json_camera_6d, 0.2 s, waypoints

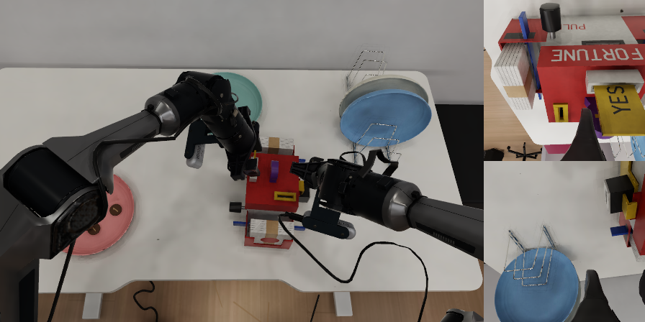R 164 28 724, 14 -4 99, -96 -27 12, 37. L 23 -2 752, 38 45 81, 7 -89 46, 48. Camera 854, 2 -44 -90
{"right": {"position": [0.164, 0.028, 0.724], "rotation": [-0.263, 0.962, 0.073, -0.955, -0.270, 0.121], "gripper": 0.037}, "left": {"position": [0.023, -0.002, 0.752], "rotation": [-0.923, 0.111, 0.367, 0.075, -0.887, 0.456], "gripper": 0.048}}

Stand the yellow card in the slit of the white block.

{"right": {"position": [0.164, 0.029, 0.724], "rotation": [-0.261, 0.963, 0.073, -0.956, -0.268, 0.122], "gripper": 0.037}, "left": {"position": [0.007, -0.021, 0.717], "rotation": [-0.924, 0.117, 0.365, 0.068, -0.887, 0.457], "gripper": 0.048}}
